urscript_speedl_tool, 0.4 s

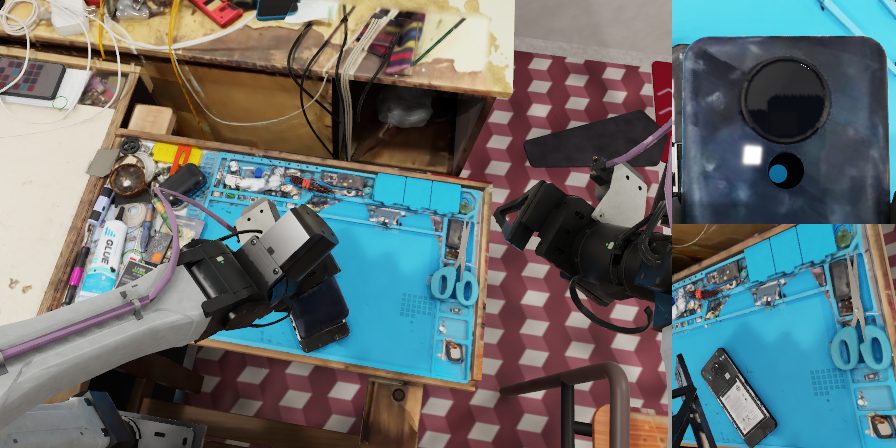R 218 541 207, -31 81 50, 80 50 -33, 90. L -50 695 219, 22 89 40, 83 -38 40, 76. Camera 798, 0 93 38, 100 0 0

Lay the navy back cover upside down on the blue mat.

speedl(in_tool([-0.029, -0.044, 0.099, 0.48, -0.05, 0.43]), a=5) # right
rq_move(0) # right
speedl(in_tool([0.036, 0.058, -0.028, -0.58, -0.29, -0.22]), a=5) # left
rq_move(51) # left
